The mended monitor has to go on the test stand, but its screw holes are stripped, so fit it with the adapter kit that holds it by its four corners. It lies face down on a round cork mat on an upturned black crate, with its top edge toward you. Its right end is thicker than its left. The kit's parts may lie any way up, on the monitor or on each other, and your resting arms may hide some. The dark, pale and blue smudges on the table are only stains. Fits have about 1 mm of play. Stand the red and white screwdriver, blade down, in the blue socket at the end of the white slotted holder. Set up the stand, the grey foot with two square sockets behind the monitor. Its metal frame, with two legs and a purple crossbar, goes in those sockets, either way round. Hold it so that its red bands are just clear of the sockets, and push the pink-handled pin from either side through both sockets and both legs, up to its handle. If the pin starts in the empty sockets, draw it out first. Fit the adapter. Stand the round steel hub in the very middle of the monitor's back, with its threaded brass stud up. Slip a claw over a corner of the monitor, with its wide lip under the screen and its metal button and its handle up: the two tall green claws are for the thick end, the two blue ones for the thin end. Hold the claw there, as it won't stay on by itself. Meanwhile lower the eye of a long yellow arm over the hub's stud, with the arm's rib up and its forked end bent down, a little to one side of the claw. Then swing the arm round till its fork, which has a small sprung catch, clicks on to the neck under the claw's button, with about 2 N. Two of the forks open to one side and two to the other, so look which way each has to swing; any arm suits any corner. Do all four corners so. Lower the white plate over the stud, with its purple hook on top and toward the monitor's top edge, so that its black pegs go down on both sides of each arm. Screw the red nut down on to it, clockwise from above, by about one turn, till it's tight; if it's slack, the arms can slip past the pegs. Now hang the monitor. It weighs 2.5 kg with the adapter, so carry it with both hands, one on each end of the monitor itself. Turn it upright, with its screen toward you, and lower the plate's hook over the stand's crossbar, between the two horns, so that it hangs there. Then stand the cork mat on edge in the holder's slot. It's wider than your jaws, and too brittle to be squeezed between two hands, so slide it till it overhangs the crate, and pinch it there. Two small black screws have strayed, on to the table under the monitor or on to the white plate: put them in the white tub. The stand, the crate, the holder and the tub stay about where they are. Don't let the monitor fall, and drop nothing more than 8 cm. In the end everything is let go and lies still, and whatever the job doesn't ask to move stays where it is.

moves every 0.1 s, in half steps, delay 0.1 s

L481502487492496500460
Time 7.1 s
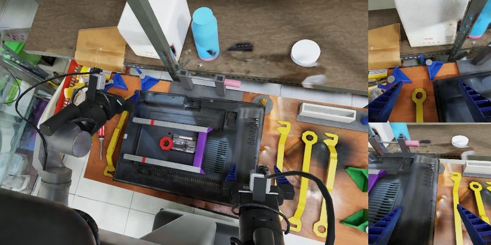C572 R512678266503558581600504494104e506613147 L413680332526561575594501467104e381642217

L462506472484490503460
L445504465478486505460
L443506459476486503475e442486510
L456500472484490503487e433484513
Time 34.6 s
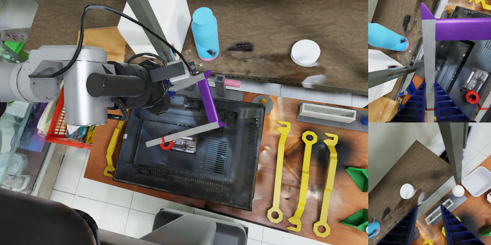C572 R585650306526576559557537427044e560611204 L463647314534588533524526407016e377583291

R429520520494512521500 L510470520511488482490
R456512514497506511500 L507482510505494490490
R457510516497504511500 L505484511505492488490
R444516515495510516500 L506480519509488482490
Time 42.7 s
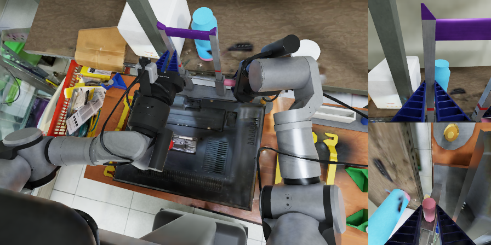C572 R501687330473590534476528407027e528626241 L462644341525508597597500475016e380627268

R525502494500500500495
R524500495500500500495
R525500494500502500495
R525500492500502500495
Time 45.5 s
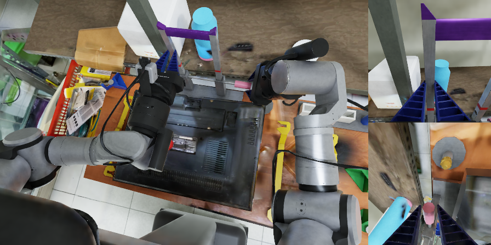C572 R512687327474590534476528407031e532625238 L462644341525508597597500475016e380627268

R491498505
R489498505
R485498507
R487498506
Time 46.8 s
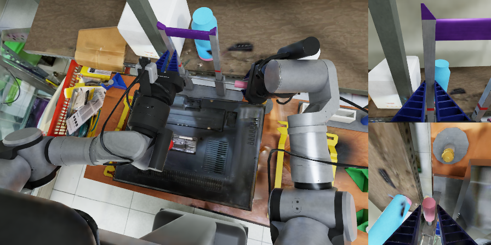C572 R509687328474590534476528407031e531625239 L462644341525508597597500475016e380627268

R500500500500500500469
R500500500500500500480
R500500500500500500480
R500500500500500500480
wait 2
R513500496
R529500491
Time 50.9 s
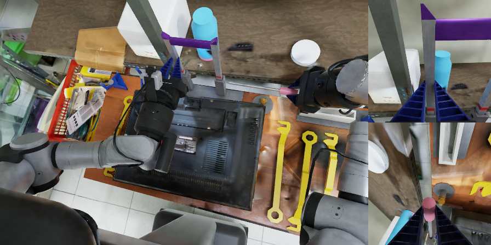C572 R541687320474590534476528407021e544619234 L462654341525508597597500475016e382629265

L500518500
L500518500
L501512497
L501506497
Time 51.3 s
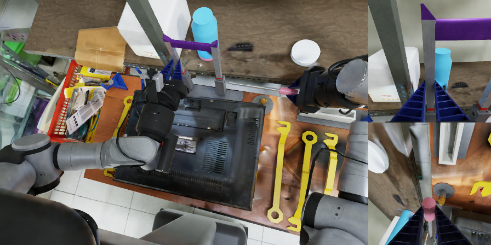C572 R541687320474590534476528407021e544619234 L462657341525508597597500475016e382630265

hold
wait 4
R494498502 L502504499
R489498504 L502504499
R485498505
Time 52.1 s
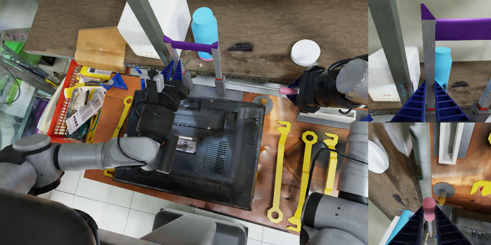C572 R541686320474590534476528407021e544619234 L462657341525508597597500475016e383630264

R484502503
R488502502
R487502500
R486502502
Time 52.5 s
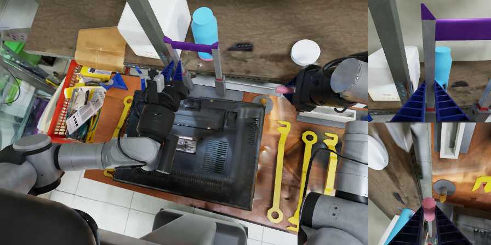C572 R539686321474590534476528407021e543620235 L462658341525508597597500475016e383630264

R486502502
R492502502
R494500502
R496500501
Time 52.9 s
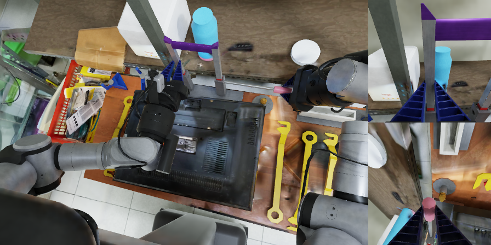C572 R537686321474590534476528407021e542620235 L462658341525508597597500475016e383630264

R496500501
R496502501
R496502501
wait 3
R490498501500500500508
R480498504
R467498508
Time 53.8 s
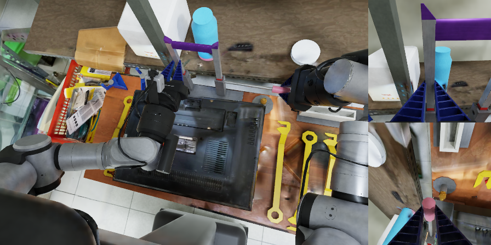C572 R536686321474590534476528407022e542621235 L462658341525508597597500475016e383630264

R461500508
R455500510
R455502510
R455502512
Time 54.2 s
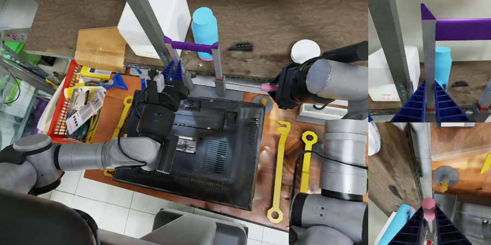C572 R527686323473590534475528407022e539622235 L462657341525508597597500475016e383630264

R455500512
R455498512
R457498511
R475500508
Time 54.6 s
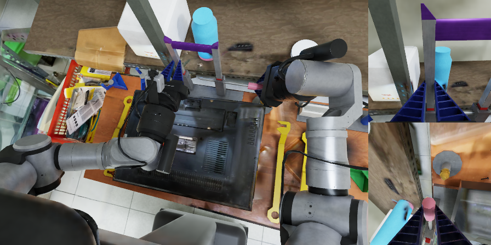C572 R518686326473590534476528407022e535624237 L462657341525508597597500475016e383630264

R481500506
R481500506
R477498507
R481500506
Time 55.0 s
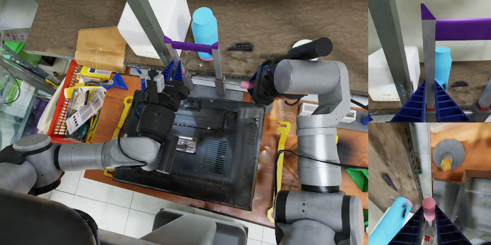C572 R513686327473590534476528407021e533625238 L462658341525508597597500475016e383630264

R483500505
R487500504
R489498504
R490500503
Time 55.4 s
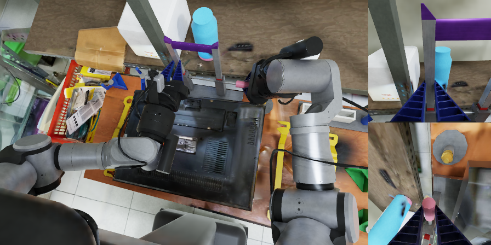C572 R510686328473590534476528407021e532625239 L462658341525508597597500475016e383630264

R490500503
R489500504
R490500503
R497498503
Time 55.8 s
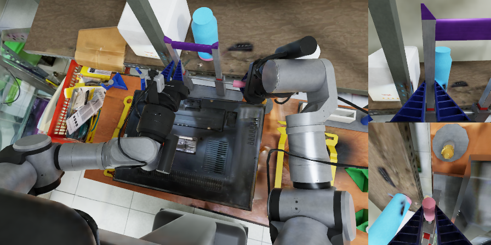C572 R507686328473590534476528407021e531625239 L462658341525508597597500475016e383630264

hold
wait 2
L500500500500500500521
L500500500500500500521
L500500500500500500516
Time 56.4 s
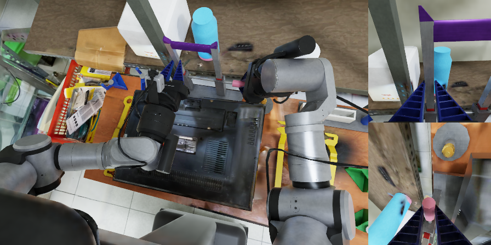C572 R507686329474590534476528407021e530625240 L462657341525508597597500475026e383630264

hold
hold
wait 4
R492500500 L493500477
R484500503 L489498457
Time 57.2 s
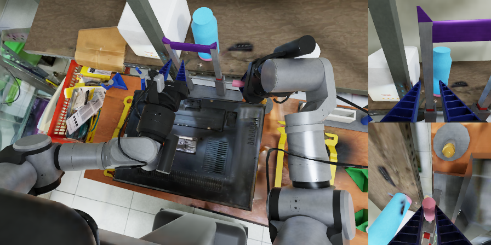C572 R507686329474590534476528407021e530625240 L462657340525508597597500475035e382630264

R484500503 L491504465
R482498503 L493502471
R484498503 L489500472
R485500505 L491504471
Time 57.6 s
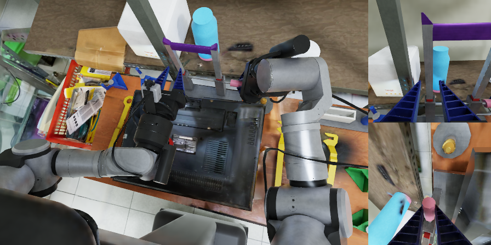C572 R505686329474590534476528407021e529625240 L460656333525507597597500475035e380631262

R489500504 L493502479
R486500502 L496504487
R484500503 L496502495
R482498503 L496504499
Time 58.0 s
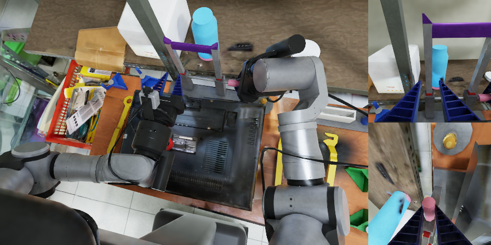C572 R503686330474590534476528407021e528625241 L460656330525508597597499475035e379632260

R482498503 L497504499
R483498505 L497504499
R483498505 L497504499
R488500502
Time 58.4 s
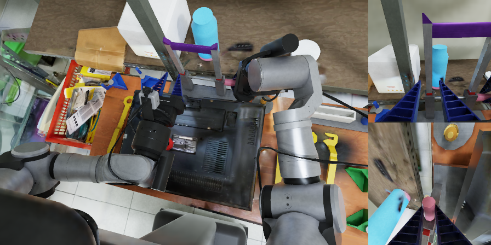C572 R501686330474590534476528407021e527626241 L459656330525508597597500475035e379632260

R492500500
R492500502
R492500502
R492500500
R492500500
R492500500
R492500500
R492500500
R492500500
R492500502
R494500502
R494500500
R492500500
R492500500501500502519 L500500500500500500527
R494500500501500502519 L500500500500500500527
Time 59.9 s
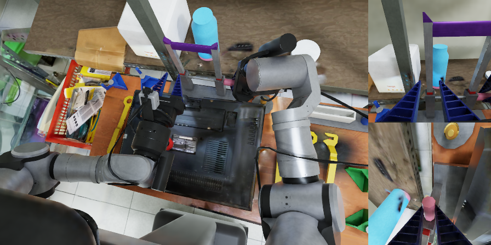C572 R500686331474590534476528407025e527626242 L459657330525508597597500475041e379632260

R501502497500500500511 L500500500500500500515
R504502499
hold
hold
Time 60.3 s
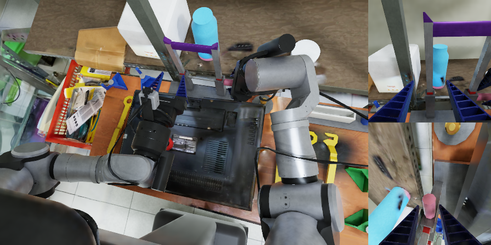C572 R499686331473590534476528407039e527626241 L459657330525508597597500475061e379632260

hold
R509474489 L516504497496508499500
R517448480 L533510492489516499500
R521442487501488496500 L552508486482524497500
R521448493499478490500 L561508481479528494500
R518462505498472488500 L560502477477528493500
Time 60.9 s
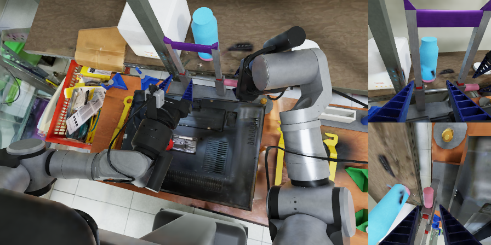C572 R503677327474591532482528406039e531624241 L466660327537518591593496463061e377630263

R516476510498468486500 L559502473475526493500
R518488511497468484500 L558494465474524491500
R520492511497468484500 L555492460472522492500
R524502509497468484500 L548488460470518492500e503488516
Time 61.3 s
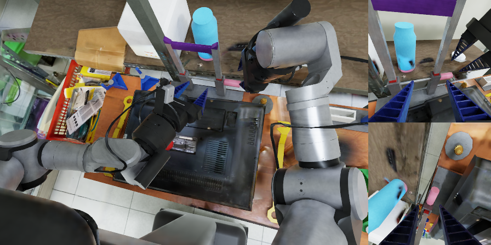C572 R507673329477594525508527404039e532616249 L478663320553533578584483449061e376626267

R527506513497470484500 L544486459469514493500e507488515
R531512513497470484500 L535486464467510494500
R532514515499470484500 L527484471468508497500
R533516513498470482500 L508484479468504504500
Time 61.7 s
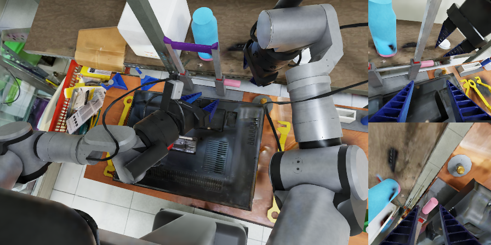C572 R513675331483597519534524409039e530608256 L485663312561550562579467448061e377622272

R531518513498470482500 L498484482467502508500
R530520508497470484500 L481488479470500511500
R530524501497470482500 L466494473473498515500
R523530487497472484500 L456502466477496520500
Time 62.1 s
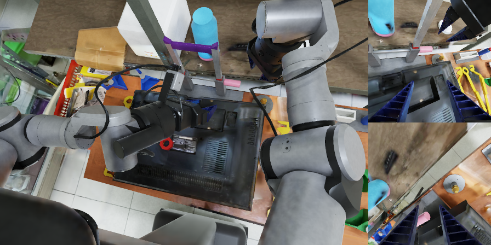C572 R520679333492599515557517420039e527603261 L482663307556569547582462458061e377615278

R514536472496474487500 L449502465482496522500
R511532474497480490500 L462502472488498516500e498498501
R508536466495480491500 L463502474488498514500e497502499
R507544454495476489500 L455510462481498519500
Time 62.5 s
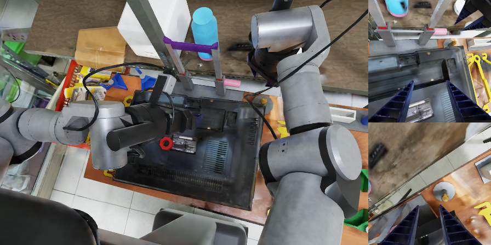C572 R523685329498599512572509431039e526605260 L471665300543582538589470465061e377611281

R505540456495480491500 L462504472486498517500
R503534463495482491500 L463502474486496517500
R503534463497482490500 L454508466479496521500
R500522473498490494500 L475502481487498512500
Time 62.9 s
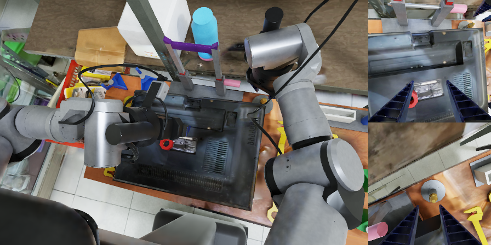C572 R524693321504600509581502442039e529610256 L461667293529592527593479471061e378610282

R501508489 L481502485487496512500
L473504475481496519500
L481500487485498513500e512472517
L484500490488498510500e506466519
